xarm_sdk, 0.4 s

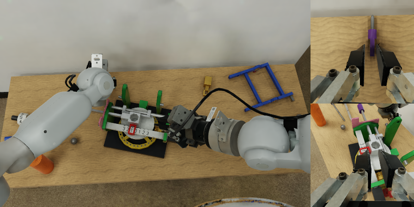R 408 18 467, 41 66 -63, 86 -51 3, 17. L 663 193 238, 50 2 -87, -3 -100 -4, 18. Camera 129 45 1214, 41 -3 -91, -6 -100 0
right.set_servo_cartesian([408.2, 18.1, 467.2, 177.6, -51.1, 61.4])
right.set_gripper_position(149)
left.set_servo_cartesian([663.2, 192.9, 238.3, -177.2, -29.6, -3.0])
left.set_gripper_position(160)

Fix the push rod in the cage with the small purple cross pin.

right.set_servo_cartesian([408.3, 18.1, 467.2, 177.7, -51.0, 61.3])
right.set_gripper_position(153)
left.set_servo_cartesian([663.6, 192.4, 229.4, -177.3, -29.7, -3.2])
left.set_gripper_position(152)
